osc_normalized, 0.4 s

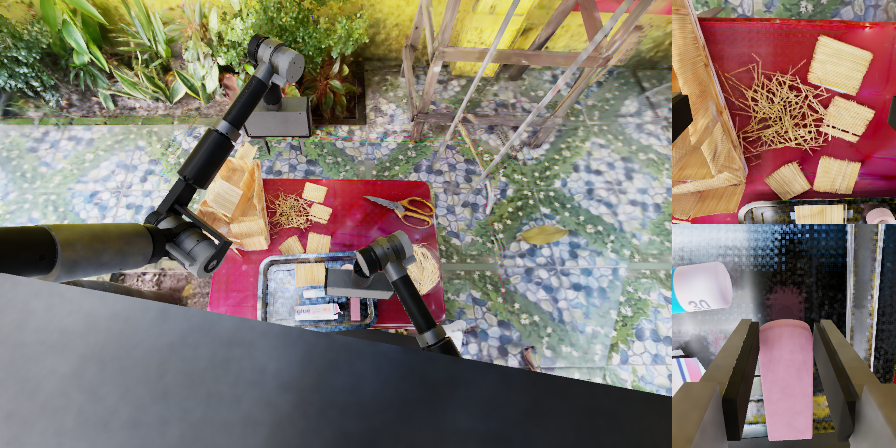R 321 -5 49, 0 1 -100, 11 -99 -1, 22. L 634 237 193, 1 0 -100, 18 -98 0, 82. Base. Head 10 66. Camera 145 14 880, 40 7 -91, 17 -99 0

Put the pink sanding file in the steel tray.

[0.017, -0.009, -0.164, -0.026, -0.007, -0.001, 0.16, 0.000, 0.000, 0.000, 0.000, 0.000, 0.000, -1.00, 0.000, 0.000, 0.000, 0.000, 0.000]
